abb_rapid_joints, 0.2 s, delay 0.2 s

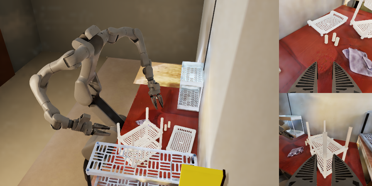R joints -134 -16 45 -114 29 7 56, 272 -386 249, 80 45 -39, 49 -87 0, 50. L joints 1 75 118 -112 -67 9 6, 476 184 94, 47 -43 -77, -67 -74 1, 47. Camera 886 -1467 1398, -28 78 -56, 94 34 0
T_ROB_R: MoveAbsJ [-133.9,-16.4,44.7,-114.1,29.4,7.4,56.4], vmax, fine, tool0;
T_ROB_R: g_MoveTo 49.8;
T_ROB_L: MoveAbsJ [1.5,75.5,118.0,-112.3,-66.8,8.6,5.7], vmax, fine, tool0;
T_ROB_L: g_MoveTo 47.3;

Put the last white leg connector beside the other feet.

T_ROB_R: g_MoveTo 50.2;
T_ROB_L: MoveAbsJ [1.2,82.5,119.4,-109.8,-60.9,4.6,-3.3], vmax, fine, tool0;
T_ROB_L: g_MoveTo 48.1;
